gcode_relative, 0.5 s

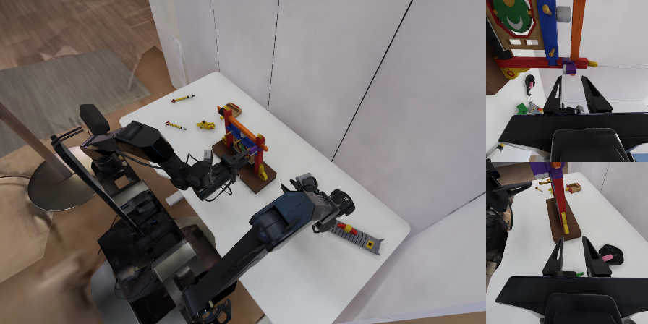R 422 -242 147, 22 91 -34, 97 -25 -5, 36. L 359 -99 210, 100 3 0, 0 2 100, 39. Camera 30 -471 900, 37 43 -82, 76 -65 0

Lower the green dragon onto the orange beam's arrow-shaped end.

T1 G91 G1 X-12.8 Y-34.5 Z-19.4 A-3.5 B2.3 C-18.5 S35.8
T2 G91 G1 X0.0 Y0.0 Z0.0 A0.0 B0.0 C0.0 S39.4
